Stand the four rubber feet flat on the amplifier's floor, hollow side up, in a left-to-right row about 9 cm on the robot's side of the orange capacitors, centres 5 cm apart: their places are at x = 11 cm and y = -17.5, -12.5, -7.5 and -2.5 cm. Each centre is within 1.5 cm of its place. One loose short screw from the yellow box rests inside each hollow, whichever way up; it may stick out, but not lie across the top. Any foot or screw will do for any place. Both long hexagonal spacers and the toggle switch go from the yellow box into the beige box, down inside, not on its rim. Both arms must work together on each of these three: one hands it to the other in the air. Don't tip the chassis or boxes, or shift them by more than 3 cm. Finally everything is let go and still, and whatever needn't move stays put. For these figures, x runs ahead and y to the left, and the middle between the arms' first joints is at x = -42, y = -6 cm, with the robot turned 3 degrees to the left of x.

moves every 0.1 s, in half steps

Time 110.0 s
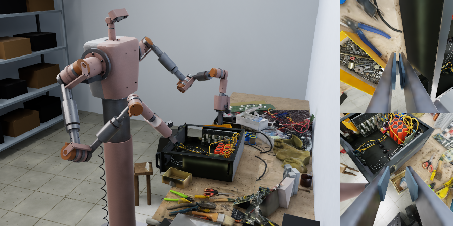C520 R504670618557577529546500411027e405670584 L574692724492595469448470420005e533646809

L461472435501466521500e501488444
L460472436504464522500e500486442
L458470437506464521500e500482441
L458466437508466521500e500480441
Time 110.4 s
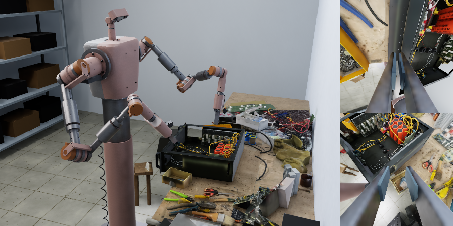C520 R504670618557577529546500411027e405670584 L566686711485594469479467408005e533643797

L456466437508466521500e498480441
L453464441508466521500e496480442
L452466445509468520500e495480444
L453466447511468517500e493478445
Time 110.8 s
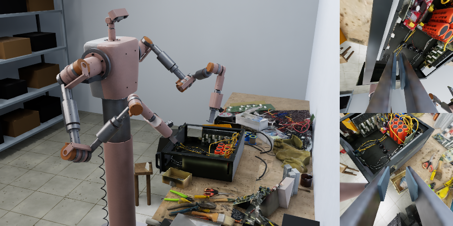C520 R504670618557577529546500411027e405670584 L556679699478593471510472404005e532639786

L454466449511470517500e491476448
L453466453510472516500e490476450
L454466457512472515500e490476455
L457468463511476513500e490476457
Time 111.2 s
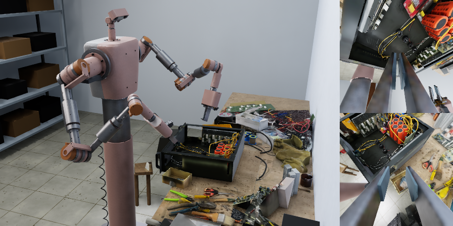C520 R504670618557577529546500411027e405670584 L547673690474593474534483408005e530634776

L460470466510478511500e489478459
L463474469512478510500e489480464
L464476473510480509500e490480467
L468478478509484507500e490486474
